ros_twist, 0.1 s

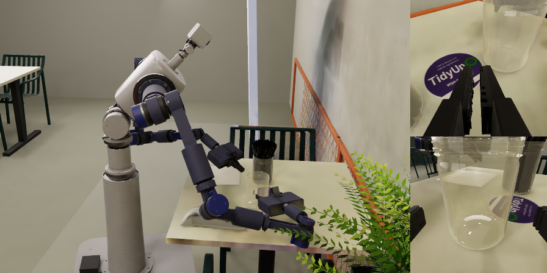R 568 -291 83, -24 96 -12, 97 25 1, 81. L 505 -70 102, 59 -72 -37, -79 -62 -5, 5. Base. Camera 124 -1829 912, 12 93 -34, 99 -12 0

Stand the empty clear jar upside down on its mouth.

right_twist: {linear: {x: -0.002, y: 0.008, z: -0.011}, angular: {x: -0.05, y: 0.02, z: 0.10}}
right_gripper: {position: 0.082}
left_twist: {linear: {x: 0.000, y: -0.057, z: -0.019}, angular: {x: -0.06, y: -0.01, z: -0.08}}
left_gripper: {position: 0.003}
cmd_vel: {linear: {x: 0.000, y: 0.000}, angular: {z: 0.00}}
